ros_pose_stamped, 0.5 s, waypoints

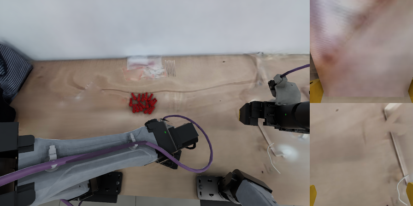R 204 -306 152, 29 -3 -96, -10 -99 0, 92. L 101 1 16, -1 -1 -100, -29 -96 1, 87. Camera 53 2 555, 43 4 -90, 4 -100 -2
right_pose: {position: {x: 0.2041, y: -0.3055, z: 0.1518}, orientation: {x: 0.987, y: -0.050, z: 0.149, w: 0.009}}
right_gripper: {position: 0.0921}
left_pose: {position: {x: 0.1007, y: 0.0013, z: 0.0163}, orientation: {x: 0.989, y: -0.149, z: -0.006, w: 0.006}}
left_gripper: {position: 0.0871}

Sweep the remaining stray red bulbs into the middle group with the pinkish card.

right_pose: {position: {x: 0.2042, y: -0.3054, z: 0.1517}, orientation: {x: 0.987, y: -0.050, z: 0.149, w: 0.009}}
right_gripper: {position: 0.0930}
left_pose: {position: {x: 0.1003, y: 0.0023, z: 0.0152}, orientation: {x: 0.989, y: -0.149, z: -0.007, w: 0.006}}
left_gripper: {position: 0.0729}
